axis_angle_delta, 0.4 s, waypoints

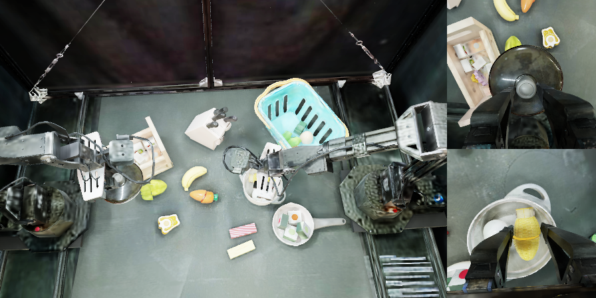R 74 -132 44, 17 21 -96, 96 -27 11, 37. L 33 238 207, 5 -30 -95, -99 -14 -1, 26. Camera -252 -10 973, 42 -2 -91, -5 -100 0

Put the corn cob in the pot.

right position: -0.1 -0.1 -0.2; rotation: 0.22 0.97 0.10 0.5; gripper: 3.0
left position: 0.0 0.1 -0.1; rotation: -0.07 0.77 0.63 0.7; gripper: 2.1
